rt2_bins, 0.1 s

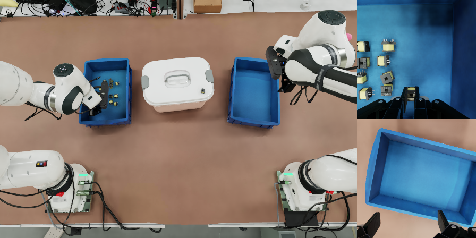R 373 -393 239, 1 0 -100, 99 11 1, 90. L 334 430 44, -2 -1 -100, -100 -4 2, 15. Camera -87 23 1040, 35 0 -94, 0 -100 -1

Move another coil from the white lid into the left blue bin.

0 128 128 128 128 128 128 0 128 128 127 128 128 128 254
